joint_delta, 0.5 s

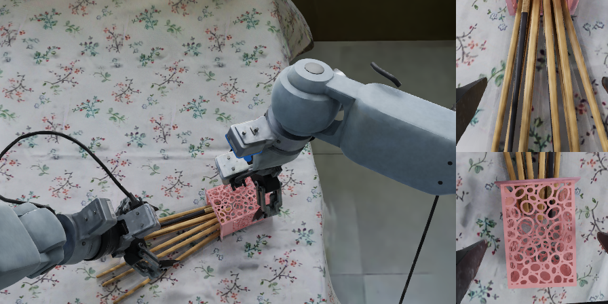R joints 22 57 -61 86 20 -34 -72, 478 -19 75, -8 29 -95, 96 27 0, 101. L joints 119 66 -32 -105 -94 -25 18, 440 116 25, 17 -61 -77, -96 -27 -1, 101. Camera 95 59 1132, 40 -6 -91, -14 -99 0

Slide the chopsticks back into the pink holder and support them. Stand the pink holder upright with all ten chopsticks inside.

R525513450502538511534500 L513486496492512505477500
